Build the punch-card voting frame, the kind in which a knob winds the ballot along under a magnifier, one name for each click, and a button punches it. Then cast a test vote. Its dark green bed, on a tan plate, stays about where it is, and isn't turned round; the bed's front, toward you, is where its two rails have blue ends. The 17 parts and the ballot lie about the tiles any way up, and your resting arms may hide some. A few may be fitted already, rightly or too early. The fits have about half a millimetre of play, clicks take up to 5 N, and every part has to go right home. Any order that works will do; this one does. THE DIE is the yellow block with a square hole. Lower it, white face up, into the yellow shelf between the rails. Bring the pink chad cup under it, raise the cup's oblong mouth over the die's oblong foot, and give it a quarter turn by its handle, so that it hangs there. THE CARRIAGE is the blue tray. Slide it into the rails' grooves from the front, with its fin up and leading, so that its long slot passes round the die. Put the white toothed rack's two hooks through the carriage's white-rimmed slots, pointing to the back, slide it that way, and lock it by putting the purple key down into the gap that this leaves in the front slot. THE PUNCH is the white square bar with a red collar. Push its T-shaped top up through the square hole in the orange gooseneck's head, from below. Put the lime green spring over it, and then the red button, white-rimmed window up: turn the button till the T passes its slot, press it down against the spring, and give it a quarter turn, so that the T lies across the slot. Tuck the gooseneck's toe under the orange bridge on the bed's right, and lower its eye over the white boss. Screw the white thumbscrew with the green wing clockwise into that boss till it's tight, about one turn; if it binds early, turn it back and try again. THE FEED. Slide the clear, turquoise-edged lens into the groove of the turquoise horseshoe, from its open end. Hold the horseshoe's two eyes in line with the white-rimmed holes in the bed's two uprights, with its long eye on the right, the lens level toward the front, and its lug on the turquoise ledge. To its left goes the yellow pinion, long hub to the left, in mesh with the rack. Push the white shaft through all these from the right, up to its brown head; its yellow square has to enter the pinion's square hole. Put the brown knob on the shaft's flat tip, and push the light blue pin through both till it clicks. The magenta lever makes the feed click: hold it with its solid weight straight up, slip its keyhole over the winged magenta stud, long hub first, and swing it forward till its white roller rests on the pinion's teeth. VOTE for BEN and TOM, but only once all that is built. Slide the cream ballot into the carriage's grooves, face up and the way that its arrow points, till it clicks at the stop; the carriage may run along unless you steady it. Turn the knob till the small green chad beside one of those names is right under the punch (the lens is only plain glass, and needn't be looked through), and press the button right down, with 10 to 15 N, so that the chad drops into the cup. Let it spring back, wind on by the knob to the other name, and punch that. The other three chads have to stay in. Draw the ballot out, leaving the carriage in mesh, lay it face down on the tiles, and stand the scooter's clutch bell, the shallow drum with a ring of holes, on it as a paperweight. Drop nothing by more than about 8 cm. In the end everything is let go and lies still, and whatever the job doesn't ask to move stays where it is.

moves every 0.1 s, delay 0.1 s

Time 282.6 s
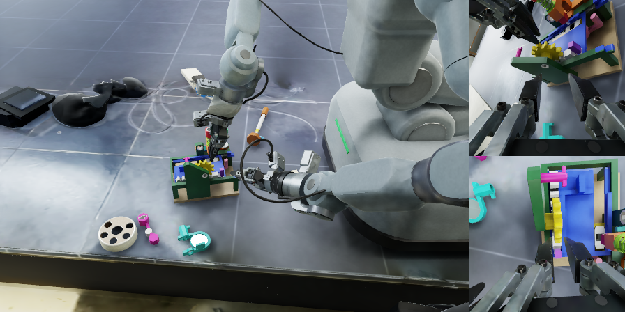C541 R483682460473596493480502598016e508570549 L502683442432544559567571524031e589587346

R515492514491504501500 L510497509498503490500
R521495520487506501500 L511498523499505486500
R521501520491505500500 L506494521500504491500
R522503517493503500500 L504498524500504492506
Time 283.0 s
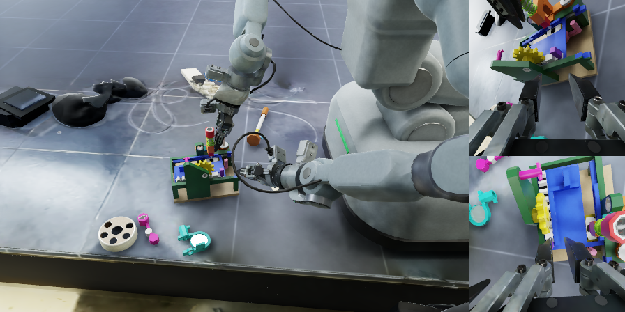C541 R489680468471594483488514598016e514570564 L506682447443556561578560519031e587586345

R522503520491503500500 L507505531499505490506
R525507530492504500500 L506503538500506490500
R525507526493504500500 L506504537500505490509
R526507524494503500500 L504505536500505492508
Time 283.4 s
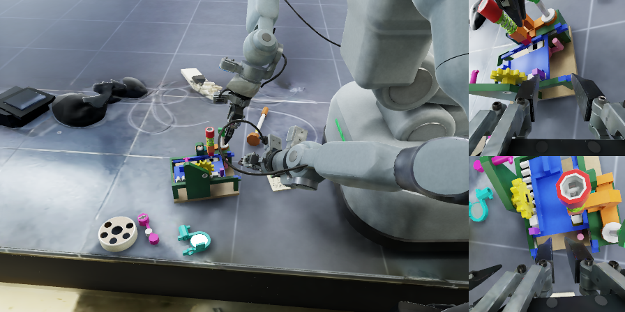C541 R496681478468591473493526596016e523569577 L508685459457565563588546512039e582590349

R523508525494503500500 L505506537501505492506
R517506516496502499500 L503506521500503495500
R515506517496502499500 L503506521500503495508
R516505519494502501500 L505510528499505492508
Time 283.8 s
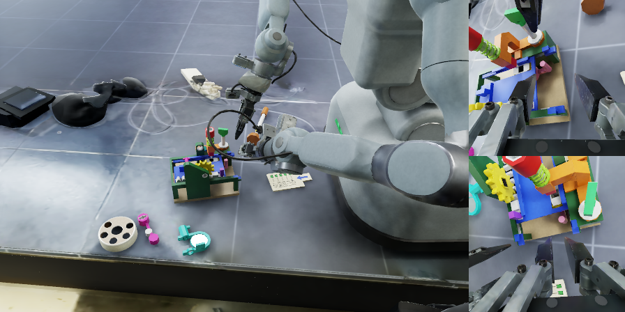C541 R502683485466588467496534594016e533568587 L510687471467568565592538507047e577597355

R523511530495503500500 L504508536500506492505
R517507517497502499500 L501506521500503496500e493514516
R515507517497502499500 L503508520500503495509e493514517
R516506519495502501500 L505512527500505492509
